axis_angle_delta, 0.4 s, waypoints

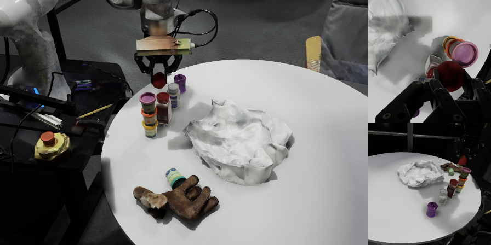R 396 -8 208, -2 -1 -100, -94 -34 2, 37. Camera 701 -905 906, -18 71 -68, 97 25 0

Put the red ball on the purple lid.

position: -2.6 -3.0 -0.1; rotation: 0.53 -0.79 0.30 1.1; gripper: 0.0
